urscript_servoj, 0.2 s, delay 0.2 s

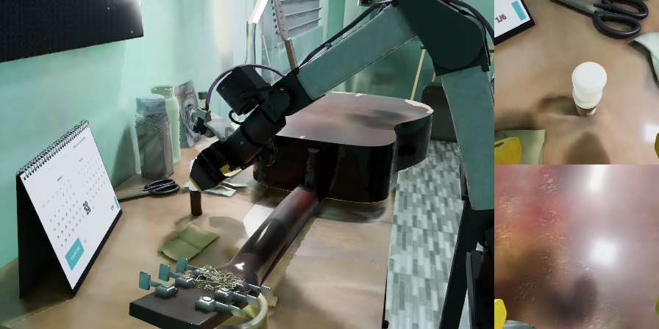R joints -13 76 98 -84 -6 -12, 272 -273 319, 49 0 -87, 1 -100 1, 94. L joints -6 111 74 -11 0 1, 504 173 96, 67 -8 -74, -13 -99 -1, 88. Camera 136 891 433, 36 -86 -36, -92 -38 1
servoj([-0.2246, 1.3328, 1.7187, -1.4611, -0.1093, -0.2085]) # right
rq_move(0) # right
servoj([-0.1063, 1.9349, 1.2931, -0.1891, 0.0081, 0.0147]) # left
rq_move(16) # left

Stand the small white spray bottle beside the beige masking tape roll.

servoj([-0.1129, 1.9427, 1.3127, -0.1656, -0.0015, 0.0021]) # left
rq_move(18) # left
